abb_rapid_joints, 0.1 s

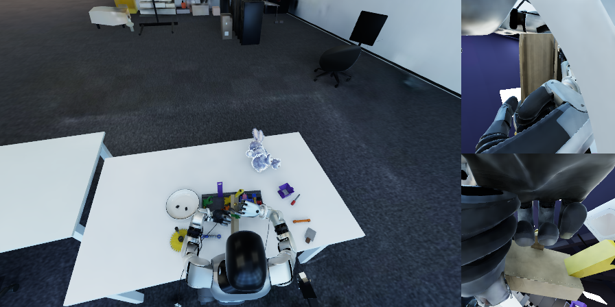R joints -31 -32 17 12 -101 -47 -65, 293 -5 123, 38 82 -43, 39 -57 -73, 42, tips 4 -70 137, 4 -126 134, 13 -77 86, 27 -80 86, 39 -82 70. L joints -29 21 -10 7 -22 61 -67, 251 8 95, -40 -80 45, 38 -59 -71, 56, tips 4 59 138, 0 129 135, 10 78 86, 25 81 82, 38 84 71. Camera -129 50 1011, 66 -4 -75, -4 -100 2
T_ROB_R: MoveAbsJ [-30.7,-31.9,16.9,12.2,-100.6,-46.7,-65.0], vmax, fine, tool0;
T_ROB_R: g_MoveTo 42.2;
T_ROB_R: Set_thumb [3.7,-70.1,136.8];
T_ROB_R: Set_index [3.7,-125.7,134.4];
T_ROB_R: Set_middle [12.9,-76.6,86.4];
T_ROB_R: Set_ring [27.5,-79.5,86.2];
T_ROB_R: Set_little [39.4,-82.3,70.1];
T_ROB_L: MoveAbsJ [-29.2,20.9,-10.4,6.9,-22.4,61.3,-67.3], vmax, fine, tool0;
T_ROB_L: g_MoveTo 55.7;
T_ROB_L: Set_thumb [4.2,59.4,137.6];
T_ROB_L: Set_index [0.0,128.5,134.6];
T_ROB_L: Set_middle [10.3,78.0,85.5];
T_ROB_L: Set_ring [24.6,80.7,81.6];
T_ROB_L: Set_little [38.2,84.0,70.8];

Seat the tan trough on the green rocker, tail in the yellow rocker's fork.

T_ROB_R: g_MoveTo 0.0;
T_ROB_R: Set_thumb [3.7,-69.9,136.9];
T_ROB_R: Set_middle [12.9,-76.6,86.3];
T_ROB_R: Set_ring [27.5,-79.5,86.3];
T_ROB_L: MoveAbsJ [-27.9,20.0,-9.9,3.2,-22.9,63.8,-65.5], vmax, fine, tool0;
T_ROB_L: g_MoveTo 59.5;
T_ROB_L: Set_thumb [4.4,60.0,137.6];
T_ROB_L: Set_index [0.2,127.8,134.6];
T_ROB_L: Set_middle [10.2,78.0,85.4];
